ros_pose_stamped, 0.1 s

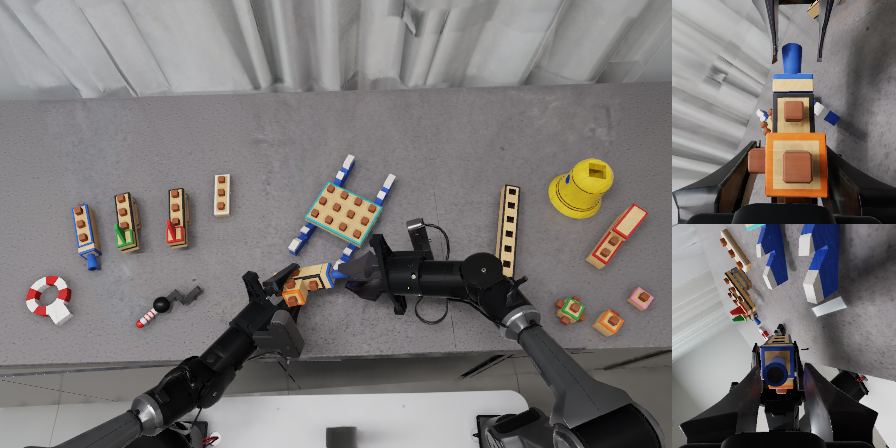R 252 -19 123, 17 88 -45, -54 -30 -79, 34. L 258 70 97, 75 -60 -27, -52 -29 -81, 43. Camera -6 -8 888, 42 1 -91, -2 -100 -2
right_pose: {position: {x: 0.2516, y: -0.0188, z: 0.1227}, orientation: {x: -0.802, y: 0.286, z: 0.078, w: 0.519}}
right_gripper: {position: 0.0342}
left_pose: {position: {x: 0.2584, y: 0.0701, z: 0.0970}, orientation: {x: -0.537, y: 0.587, z: -0.598, w: 0.096}}
left_gripper: {position: 0.0425}

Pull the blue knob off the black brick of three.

right_pose: {position: {x: 0.2574, y: -0.0127, z: 0.1220}, orientation: {x: -0.802, y: 0.283, z: 0.067, w: 0.522}}
right_gripper: {position: 0.0339}
left_gripper: {position: 0.0000}
